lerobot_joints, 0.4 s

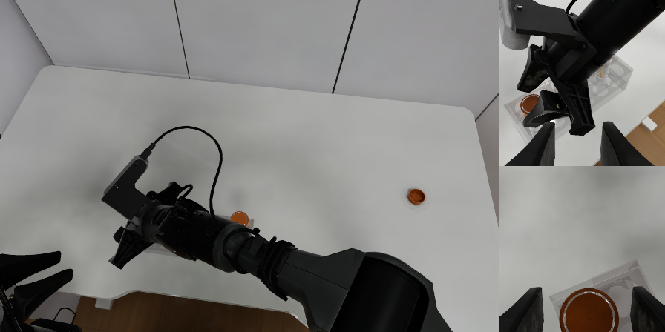R joints 64 118 -85 -3 20 1, 226 190 132, 25 59 -76, 92 -39 0, 51. L joints -37 7 -28 -1 57 1, 100 218 273, 64 -57 -51, -66 -76 2, 26. Camera 19 -49 749, 49 6 -87, 13 -99 0
{"right_j1.pos": 63.7, "right_j2.pos": 118.4, "right_j3.pos": -84.7, "right_j4.pos": -3.2, "right_j5.pos": 20.2, "right_j6.pos": 1.1, "right_grip.pos": 51, "left_j1.pos": -37.5, "left_j2.pos": 7.1, "left_j3.pos": -28.4, "left_j4.pos": -0.9, "left_j5.pos": 56.9, "left_j6.pos": 1.4, "left_grip.pos": 26}

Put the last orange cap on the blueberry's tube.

{"right_j1.pos": 54.9, "right_j2.pos": 112.2, "right_j3.pos": -77.5, "right_j4.pos": 9.3, "right_j5.pos": 16.6, "right_j6.pos": -6.9, "right_grip.pos": 52, "left_j1.pos": -37.5, "left_j2.pos": 7.1, "left_j3.pos": -28.4, "left_j4.pos": -0.9, "left_j5.pos": 56.9, "left_j6.pos": 1.4, "left_grip.pos": 26}
